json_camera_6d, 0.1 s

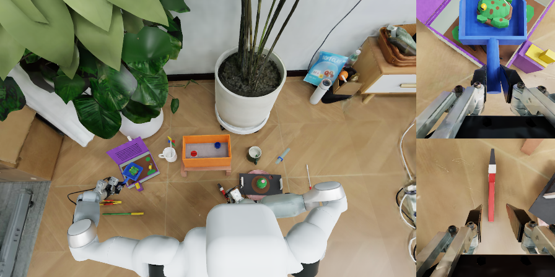R 128 350 1347, -19 8 98, 85 -48 20, 33. L -529 280 1433, 27 -12 96, 89 41 -20, 17. Camera 1506, -2 -41 -91
{"right": {"position": [0.128, 0.350, 1.347], "rotation": [-0.488, -0.872, -0.026, 0.852, -0.483, 0.202], "gripper": 0.033}, "left": {"position": [-0.529, 0.280, 1.433], "rotation": [0.364, -0.906, -0.217, 0.892, 0.406, -0.197], "gripper": 0.017}}

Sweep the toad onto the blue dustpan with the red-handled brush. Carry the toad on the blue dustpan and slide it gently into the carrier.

{"right": {"position": [0.128, 0.350, 1.347], "rotation": [-0.488, -0.872, -0.026, 0.852, -0.483, 0.203], "gripper": 0.034}, "left": {"position": [-0.521, 0.267, 1.435], "rotation": [0.392, -0.913, -0.112, 0.892, 0.407, -0.197], "gripper": 0.000}}
